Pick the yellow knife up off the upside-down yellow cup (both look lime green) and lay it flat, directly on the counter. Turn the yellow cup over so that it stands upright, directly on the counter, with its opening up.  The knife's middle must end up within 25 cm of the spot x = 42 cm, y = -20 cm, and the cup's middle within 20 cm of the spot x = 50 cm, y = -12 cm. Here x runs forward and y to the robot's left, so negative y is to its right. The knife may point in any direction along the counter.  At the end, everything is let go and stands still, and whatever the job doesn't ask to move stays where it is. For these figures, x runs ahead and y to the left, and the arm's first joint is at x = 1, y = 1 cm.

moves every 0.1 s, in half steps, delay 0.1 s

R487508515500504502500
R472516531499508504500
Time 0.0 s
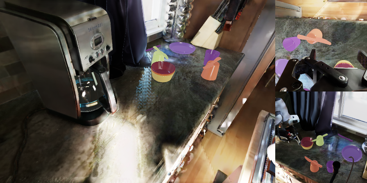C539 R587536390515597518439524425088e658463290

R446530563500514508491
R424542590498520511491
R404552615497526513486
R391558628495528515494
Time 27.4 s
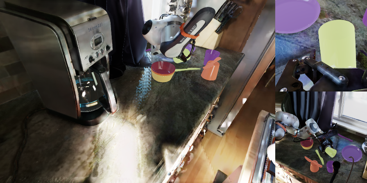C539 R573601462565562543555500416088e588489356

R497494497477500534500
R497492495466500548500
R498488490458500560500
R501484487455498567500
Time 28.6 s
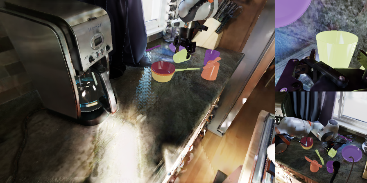C539 R573599461498600496553498415088e616479365

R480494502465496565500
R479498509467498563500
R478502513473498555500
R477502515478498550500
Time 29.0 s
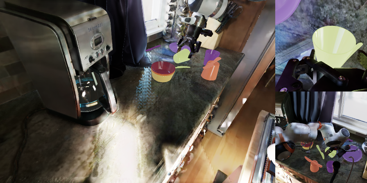C539 R573597458470593477554496416088e624482371

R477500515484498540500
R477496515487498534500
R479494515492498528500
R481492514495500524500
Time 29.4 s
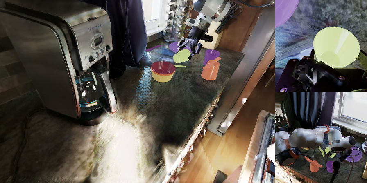C539 R572599458456584467554496416088e628488377

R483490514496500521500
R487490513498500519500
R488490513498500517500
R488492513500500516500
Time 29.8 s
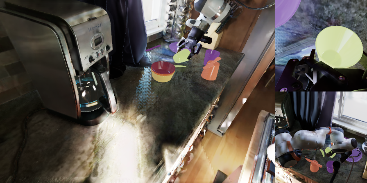C539 R571599459453581466555496416088e629490378

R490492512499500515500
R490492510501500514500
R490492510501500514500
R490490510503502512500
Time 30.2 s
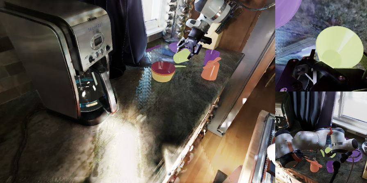C539 R571599459452580464555496416088e630491379

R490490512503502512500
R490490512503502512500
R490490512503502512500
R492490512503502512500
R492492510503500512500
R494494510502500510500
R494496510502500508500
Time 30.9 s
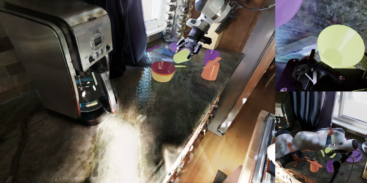C539 R571598459450579465555497416088e630491379

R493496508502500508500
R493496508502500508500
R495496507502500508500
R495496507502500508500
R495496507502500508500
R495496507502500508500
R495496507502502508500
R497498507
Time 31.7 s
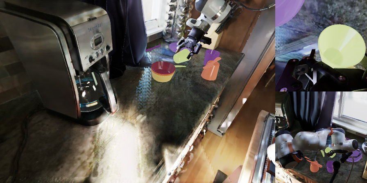C539 R570598459449578465555499416088e631491379

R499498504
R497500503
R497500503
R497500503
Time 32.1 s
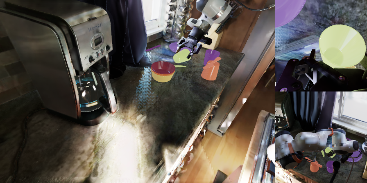C539 R570598460447578465554499416088e631491379

hold
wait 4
R502502502500500500460
R506502499500500500460
R506500499500500500460
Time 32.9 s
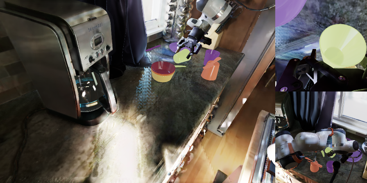C539 R570598460447577465554500416080e631491379

R504500499500500500460
R502500498500500498460
R501500496500500498460
R501500496500500498460
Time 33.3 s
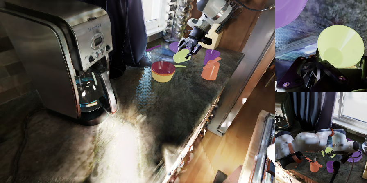C539 R571598460447577466554500416070e631491379

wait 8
R502482498506500490490
R502464498512500481490
R503452497523500464490
R505446495532500448490
R506454490538500439490
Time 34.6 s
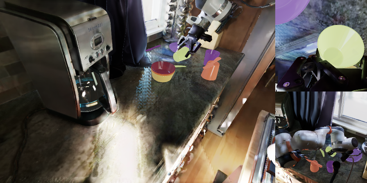C539 R570594462456585472555500416070e628486375

R506462489541500434490
R510476488543500433490
R514484491545502433490
R517492494545502435490
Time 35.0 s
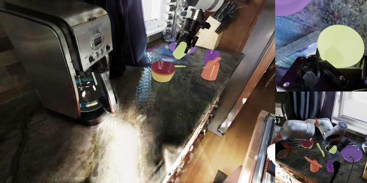C539 R569590461483598488556499417070e621479367

R518494498546502437490
R516494500546502437490
R515496503546502437490
R511496506544502441490
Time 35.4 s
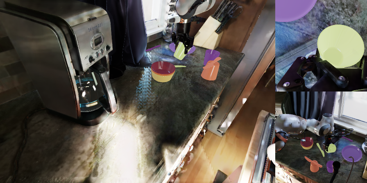C539 R570590460518598509556498417070e613476360

R510500506543502444490
R512504508536502451490
R511508512529504457490
R512510516523504466490
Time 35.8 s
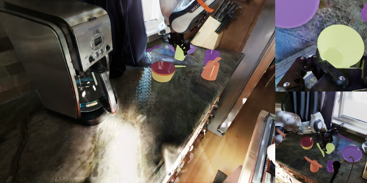C539 R570592458545585529556498417070e604477356

R511508520521504473490
R507504523518502478490
R505504523517502482490
R503500522513502485490
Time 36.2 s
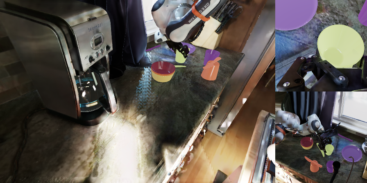C539 R571594458553578533556498417070e600480356

R500500520512502487490
R500496520510502490490
R500496520510502490490
R500496518508502492490
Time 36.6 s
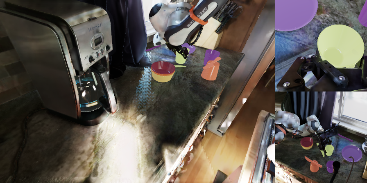C539 R572595459556575535555498417070e598481357

R500496518508502492490
R500496516507502494490
R500494516507502494490
R500494516507502494490
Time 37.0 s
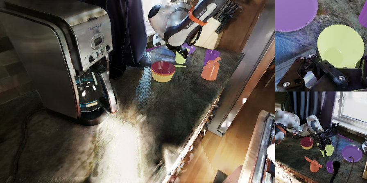C539 R572595459557574536555498417070e598482357

R500494516507502494490
R500494516507502494490
R500494516507500494490
R500494516505500495490
R499496515505500497490
R499494513
R500494510
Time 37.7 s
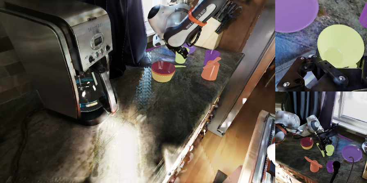C539 R572595460557573537555499417070e597482357

R498494511
R498494511
R498494511
R498494511
R498494511
R498496509
R499498506
hold
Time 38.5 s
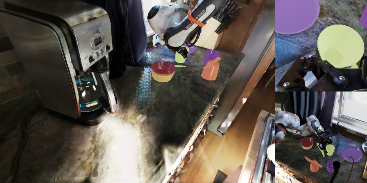C539 R572595461558572538555500417070e597482357

hold
hold
hold
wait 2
R500498498500500500519
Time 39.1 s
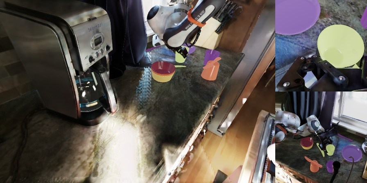C539 R572595461558572538555500416070e596483357

R500498498500500500519
R500498498500500500519
R500498498500500500512
R490480492
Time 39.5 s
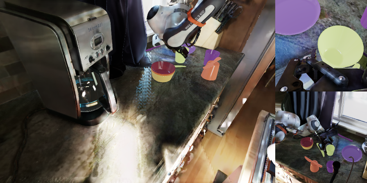C539 R572595461558572538555500416088e596483357

R481460486
R469428478
R461400470
R464396467
